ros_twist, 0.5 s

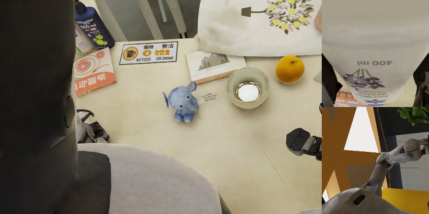R 299 -249 210, 54 79 28, -9 39 -92, 120. L 307 316 14, 19 14 -97, -73 68 -5, 81. Camera 5 -181 852, 43 30 -85, 14 -95 -27

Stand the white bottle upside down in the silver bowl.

right_twist: {linear: {x: 0.000, y: 0.000, z: 0.000}, angular: {x: 0.00, y: 0.00, z: 0.00}}
right_gripper: {position: 0.121}
left_twist: {linear: {x: 0.027, y: -0.075, z: 0.152}, angular: {x: -0.27, y: 0.00, z: 0.11}}
left_gripper: {position: 0.040}
